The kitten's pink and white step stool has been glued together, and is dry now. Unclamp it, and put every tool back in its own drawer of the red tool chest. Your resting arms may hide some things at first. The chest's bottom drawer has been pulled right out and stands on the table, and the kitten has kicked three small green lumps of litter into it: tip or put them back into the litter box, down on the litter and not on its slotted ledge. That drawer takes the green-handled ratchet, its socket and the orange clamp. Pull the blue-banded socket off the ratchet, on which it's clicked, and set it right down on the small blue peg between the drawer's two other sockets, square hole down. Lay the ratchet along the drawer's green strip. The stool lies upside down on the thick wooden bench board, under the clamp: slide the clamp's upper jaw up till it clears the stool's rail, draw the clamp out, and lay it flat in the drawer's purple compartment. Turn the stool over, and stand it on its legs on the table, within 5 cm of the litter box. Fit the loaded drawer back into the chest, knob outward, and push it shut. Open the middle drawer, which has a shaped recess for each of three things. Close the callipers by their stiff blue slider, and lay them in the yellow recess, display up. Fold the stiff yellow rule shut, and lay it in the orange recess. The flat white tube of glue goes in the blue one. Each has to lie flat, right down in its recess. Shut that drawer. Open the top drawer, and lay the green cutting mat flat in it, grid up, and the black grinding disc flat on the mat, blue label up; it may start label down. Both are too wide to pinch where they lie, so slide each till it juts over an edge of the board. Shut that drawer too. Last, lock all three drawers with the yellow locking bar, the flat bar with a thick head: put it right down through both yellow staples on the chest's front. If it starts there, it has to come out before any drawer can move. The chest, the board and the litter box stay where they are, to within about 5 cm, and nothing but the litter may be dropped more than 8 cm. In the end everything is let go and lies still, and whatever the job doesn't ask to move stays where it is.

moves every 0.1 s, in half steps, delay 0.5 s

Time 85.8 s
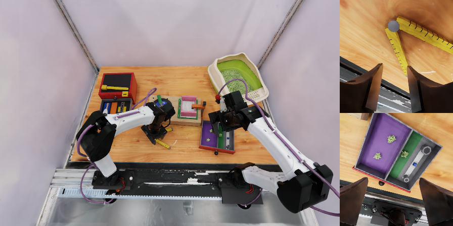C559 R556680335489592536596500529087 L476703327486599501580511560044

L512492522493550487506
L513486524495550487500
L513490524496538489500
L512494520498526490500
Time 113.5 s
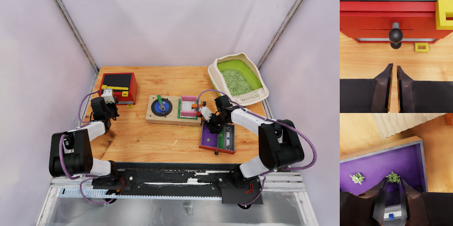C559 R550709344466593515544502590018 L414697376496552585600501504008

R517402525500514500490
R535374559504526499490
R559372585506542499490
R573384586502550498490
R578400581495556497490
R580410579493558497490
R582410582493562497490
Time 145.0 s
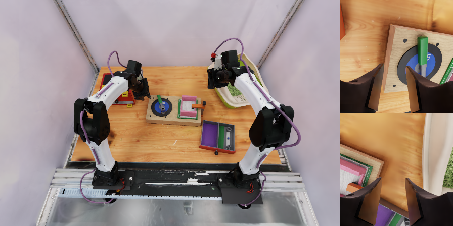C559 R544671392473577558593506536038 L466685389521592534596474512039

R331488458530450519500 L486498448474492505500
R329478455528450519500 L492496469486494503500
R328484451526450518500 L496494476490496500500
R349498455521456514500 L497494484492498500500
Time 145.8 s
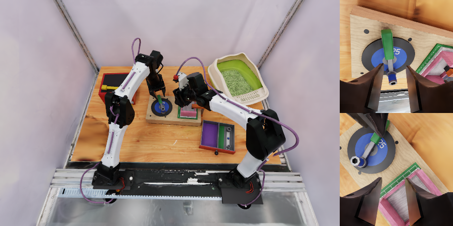C559 R497675374438561550565504576038 L480685386515599508596483524039

R474488511509494506500 L501500504
R476490511507494507500 L501500504
R475490509507494505500 L501502504
R477492508507496505500 L501502504
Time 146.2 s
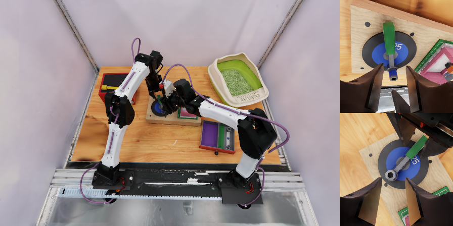C559 R485678367430558542553503585038 L480684384515599505595484525039

R483494505505496503500 L501502504
R490498500
hold
hold
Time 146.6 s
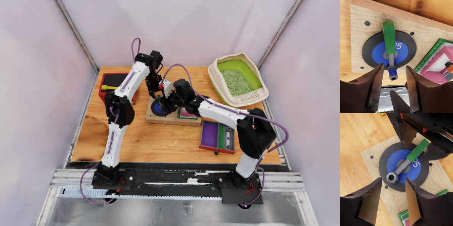C559 R483677368429556542552503585038 L480684384516599505595484525039

hold
hold
R502518498 L500518502
R501532496 L500532500502498500500
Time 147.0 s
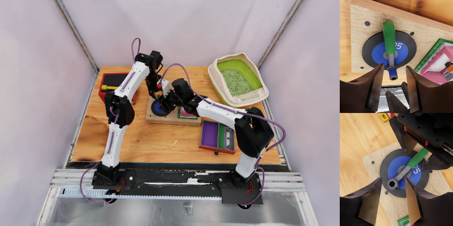C559 R481677369427554542551502586038 L480684384516599505595484525039

R503542493 L499544496
R506546491 L499528492
R510552486495500495500 L502502502508498499500
R508548488495502497500 L503486506511498496500
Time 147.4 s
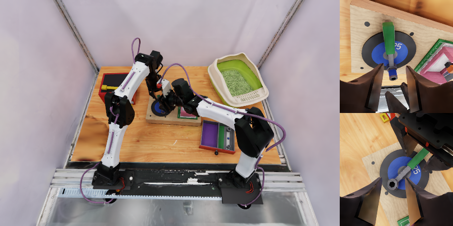C559 R481677369427554542551501586038 L480684384516599506595483525039

R508546486 L500488500510498498500
R510546486495502497500 L497496494506498499500
R510546488495502495500 L497498493
R510544490495502495500 L497500494
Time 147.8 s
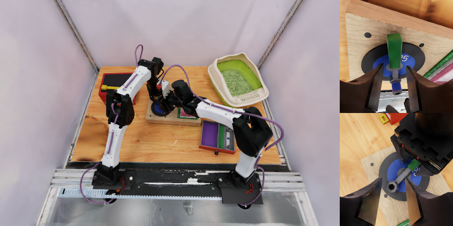C559 R480679370426552543551501586038 L480694383514599502596486525039

R512542490495502495500 L497498494
R514540489495502495500 L497498494
R514534489495502495500 L497498494
R512530490495502495500 L497498494
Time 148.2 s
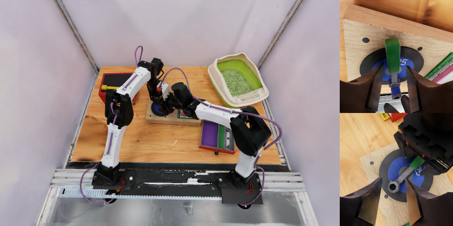C559 R480682369426552542550501587038 L480695384515599504596484525039

R512528490495502495500 L497498494
R512530490495502495500 L495498495
R512526490495502495500 L495498495
R509518494 L495498495
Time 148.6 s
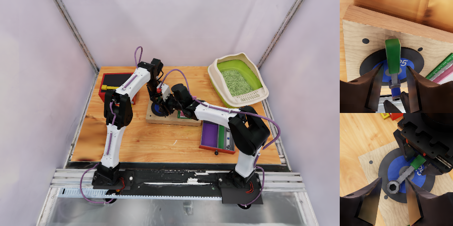C559 R480684369426552542550501587038 L480695384516599505595483525039

R504506499 L497498494
L497498494
L497498494
L497498494
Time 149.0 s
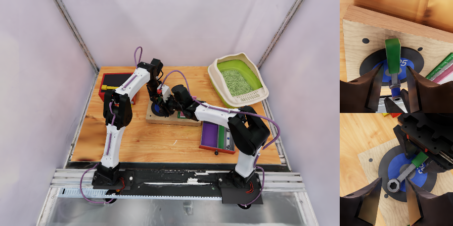C559 R481686368427554541550501587038 L480695384516598507595483525039

L497498494
L497498494
L497498496
L497498496
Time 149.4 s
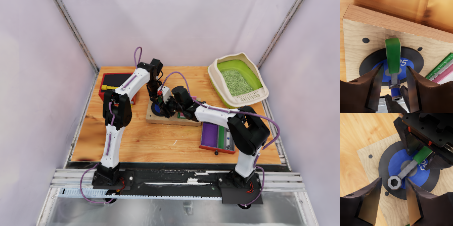C559 R481687367427554542550501586038 L480695384516598507595482526039

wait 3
L501498504
L501498504
L501498504
R500500500500500500462 L501498504502500500461
R500500500500500500462 L501498504502500500461
R500500500500500500475 L501498504502500500473
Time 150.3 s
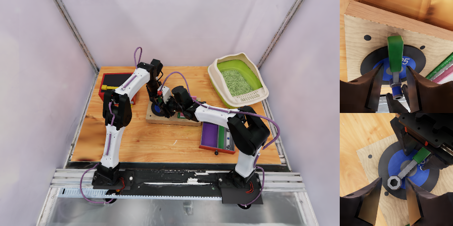C559 R481687367427554542550501586038 L480695383516599505595484526039

R500500500500500500481 L501498504502500500481
R500500500500500500481 L501498504502500500480
R500500500500500500481 L501498504502500500480
L500504502
L498512502500500500490
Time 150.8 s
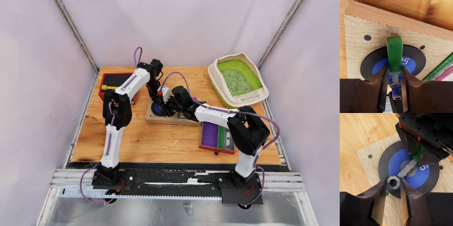C559 R481687367427554542550501586020 L480695383516599505595483526020

L498518502498500500490
L498524500
R498494502500500502490 L498524500
R495488505503502504490 L500524500
R497476505 L500522500
R498466502 L502522498
R498458502500500502490 L500522498
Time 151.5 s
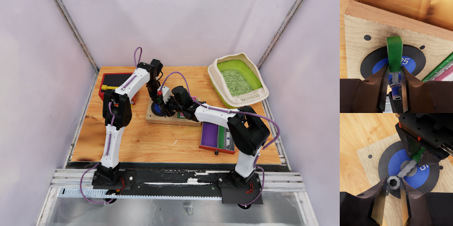C559 R481687367427554542550501586020 L480695383516599505595483526020

R498452502 L500522500
R498448502 L500522500
R498442502 L500522500
R498438502505500505490 L498522500497502505490
R498432502505500505490 L496522501497500505490
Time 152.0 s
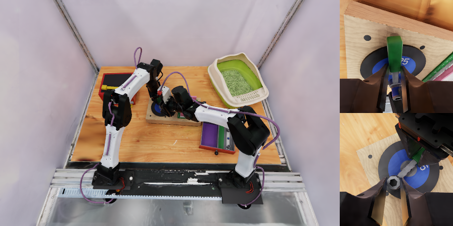C559 R481687367427555542550501586020 L480695383516599506595483526020

R496430503505500507490 L494522503497500505490
R496430503507500507490 L494522503497500505490
R494432503508498509490 L494522503497500505490
R495432505508498511490 L493522503497500505490
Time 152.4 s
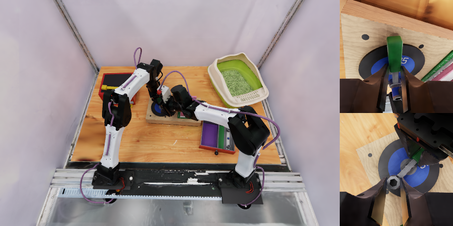C559 R482687367429558541551502586020 L480695382518598505595482526020

R495432505508498511490 L493520503497500505490
R495432505508498511490 L493520503497500505490
R494434503508498511490 L493520503497500507490
R495442505508498511490 L493520503497500507490
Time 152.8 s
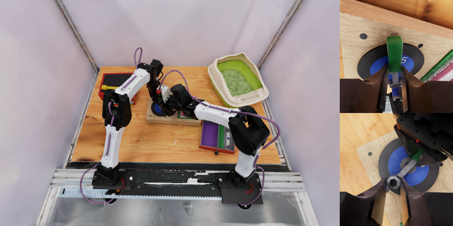C559 R482687367430559540551502586020 L481695382518598505595481526020

R496478503503500506490 L493520503497500507490
R500524500 L493520503497500507490
R502546500493500493490 L493520503497500507490
R502544500493502493490 L493520503497500507490
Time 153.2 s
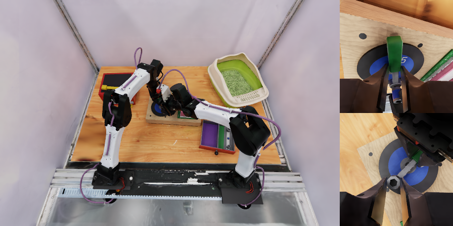C559 R482681367429557541551502586020 L481695382518598505595481525020

R502542500493502495490 L493520503497500507490
R502530500495500495490 L493520503497500507490
R504516499 L493520503497500507490
R504508499 L493520503497500507490
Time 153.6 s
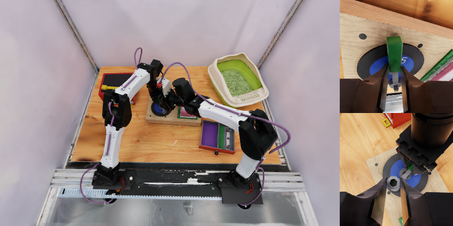C559 R481673368426551543550500587020 L481695382518598505595481525020

R502504498 L493520503497500507490
R504504497 L493520503497500507490
L493520503497500507490
L493520503497500507490
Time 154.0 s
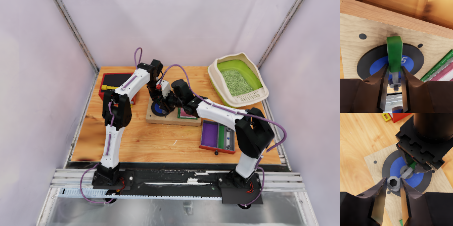C559 R481677368427554541550502586020 L481695382518598505595481525020

L493520503497500507490
L493520503497500507490
L493520503497500507490
L493520503497500507490
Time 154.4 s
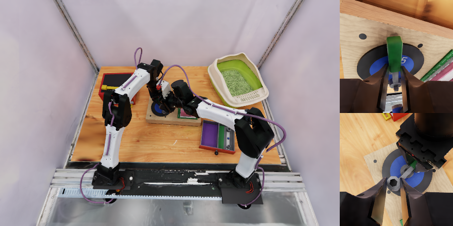C559 R481678367427555541550502586020 L481695382518598505595481525020

L493520503497500507490
L493520503497500507490
R515490495494512499490 L493506505499498504490
R533482490485524497490 L495494507503498504490
R563492476470544491490 L495494507503498504517
R587498463459560489490 L495496507503498504517
R600506449455574488490 L493462505503498504515
R606520437452580484490 L492428500
R613530438454586482490 L472408493507500503500
R618534443456588482490 L456396482510500498500
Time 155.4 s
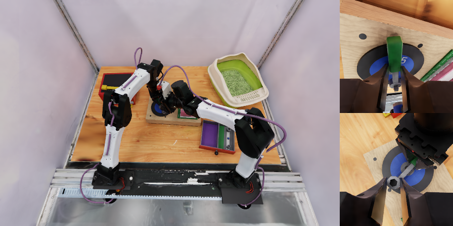C559 R485678366432560543558507581020 L481695382518598505595481526027

R633534459462594481490 L434404463510500498500
R644532473468598480490 L423394459514500497500
R649530472476600478490 L426390463518500497500
R653530469483600475490 L435394469522502496500
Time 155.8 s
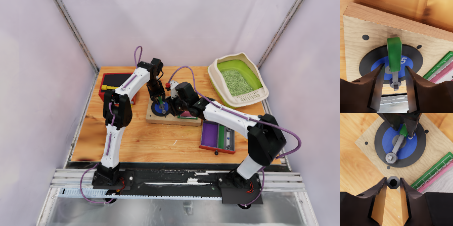C559 R498680359452573550582516555020 L480690385516598509595483525035

R655530461491600471490 L445410469520504496500
R656526455496600470490 L450422473518504497500
R660524454506600466490 L446420473520504496500
R666524451514600465490 L442414474522504498500
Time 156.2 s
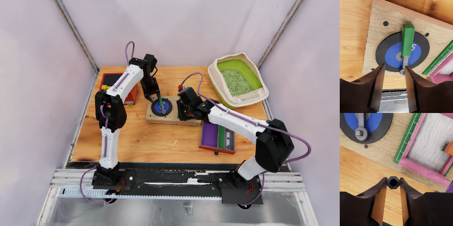C559 R512684355475582551597516521020 L470682381514598512595483526035

R672522450525596461490 L440410473522504498505
R676520449533594457490 L442410472522504498505
R680514450545588455490 L428400463524504500500
R682508452552582452490 L409392450525504503500
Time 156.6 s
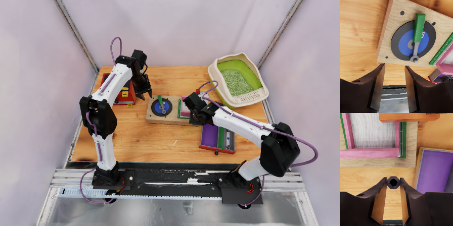C559 R530689349507586550598505478020 L462674377513597518596482524035

R663500459552566454490 L409392446523504506500
R642490467551554458490 L417396446523504506500
R598482482538534466490 L452428458515506503500
R566476492526520475490 L480454469508508500500
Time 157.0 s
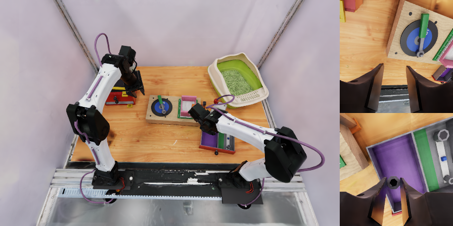C559 R551696341540579547581495441020 L453664375513595528596480521040

R539470503519510480490 L496470480504506499500
R533472502511506482490 L503472483504506497500
R530476498507504482490 L503470485505504495500
R530476498505504483490 L504470487505502495500
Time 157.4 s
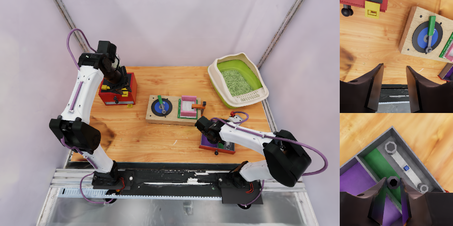C559 R570700335564561546559499419020 L439652370509592539596482520040

R528480497503502483490 L504470491507502495500
R522484496501500486490 L503472493507500497500
R514488497500500490490 L503478493506500497500
R507494497 L503488495
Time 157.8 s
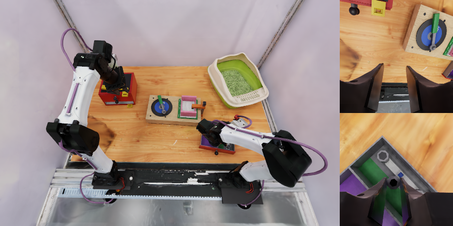C559 R571699336566558548557502418020 L438652369509592538597483518040

hold
L502506502
R496502501 L503506504
R496502501 L503506504
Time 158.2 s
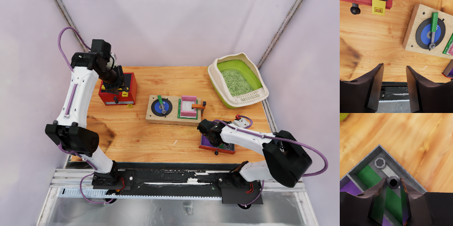C559 R574696335570553548556500417020 L438648368509591540597483518040

R496502501 L501506504
R496502501 L501506504
R496502501 L501506504
R496502501 L501506504
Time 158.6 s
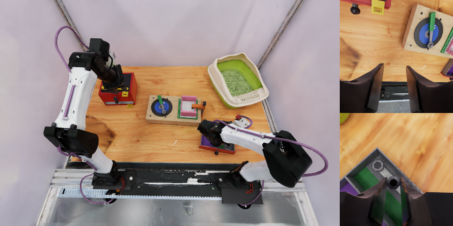C559 R575696335571552548556499417020 L438647368510591541597482517040

R496502501 L500506502
R496502501 L500506502
R496502503 L500506502
R496502501 L500506502
R496502503 L500506502
R496502503 L500504502
hold
R496502501
R496502501
R496502501
R498512500
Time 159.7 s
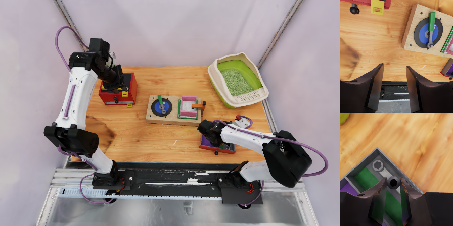C559 R575696335571552548556499417020 L438648368510591540597482517040

R498520500
R500524498
R501522494
R504524489
R506526489498502500490
R508530486
R508530488
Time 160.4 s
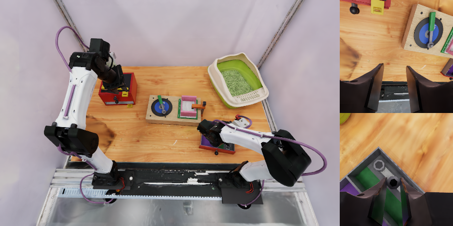C559 R574697336571552548556500417020 L438648368510591540597482517040

R506522489
R506516491
R504510491
R506510489
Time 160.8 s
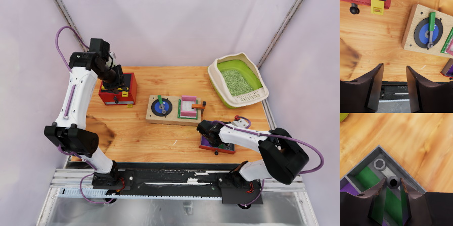C559 R574699336571552548556501417020 L438648368510591540597482517040

R508510488
R508510488
R508508488
R503506493
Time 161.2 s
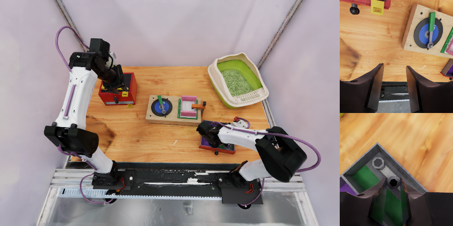C559 R574701336571552548556501417020 L438648368510591540597482517040

R501502496
hold
hold
hold
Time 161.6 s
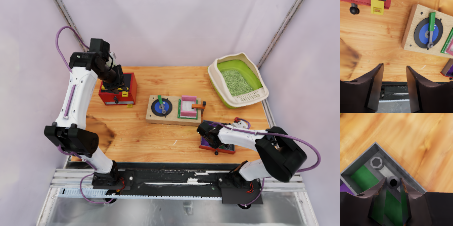C559 R575702335571552547555500417020 L438648368510591540597482517040

R500504500
R500510500
R500516500
R500518500
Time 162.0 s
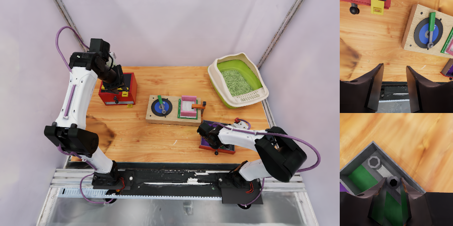C559 R575702335571553547555500416020 L438648368510591540597482517040

R498518502
R498518500
R498514500
R498508500
R498506500
